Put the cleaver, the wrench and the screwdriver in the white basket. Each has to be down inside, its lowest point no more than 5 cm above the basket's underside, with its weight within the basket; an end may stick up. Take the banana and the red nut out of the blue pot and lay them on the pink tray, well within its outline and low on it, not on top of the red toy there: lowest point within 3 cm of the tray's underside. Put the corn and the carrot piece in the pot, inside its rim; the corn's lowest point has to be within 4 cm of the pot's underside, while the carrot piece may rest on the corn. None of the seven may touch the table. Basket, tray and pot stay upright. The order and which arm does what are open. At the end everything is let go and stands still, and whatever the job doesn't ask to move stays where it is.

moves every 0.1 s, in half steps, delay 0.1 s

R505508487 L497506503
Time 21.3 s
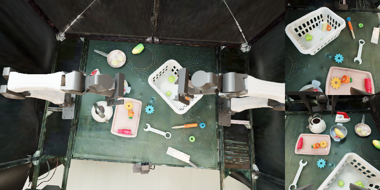C578 R533691293426566513516498599073 L475700292571571497496499400074

R511514473500500498500 L491512506
R523534444496504493500 L482526512500494500500
R536558423495508485500 L468544515498492502500
R548584402491516475495 L452568525497484505495
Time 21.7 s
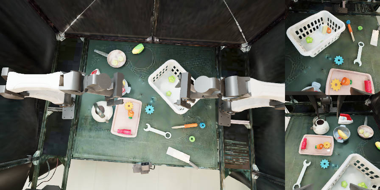C578 R534690286425565511513498599073 L475700293573568497496499400074

R556596392489524470495 L443578531497476505495
R562598388487530468494 L434588535495470505495
R558598389487534468500 L431592542495464505500
R554602390487536468493 L430598546496460509494
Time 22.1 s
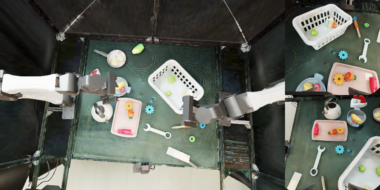C578 R543700265434575508515502599064 L467709297575566503506498400065

R553606386487538466500 L433602547495458513500
R557604385485538468493 L443600549495458524493
R557600383483538471500 L452598551493458534500
R558598381481536471493 L465586545492464539500
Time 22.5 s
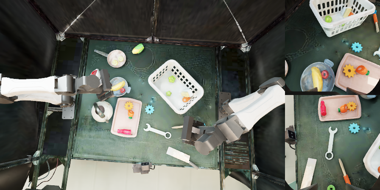C578 R551713243448585508526507596054 L458721304570570516525496403056

R559598383483536471500 L467586536491470545500
R562598380481534469494 L475570528492478541500
R563592374479532470500 L487548525495484532500
R556580379478530476500 L498526521496488521500
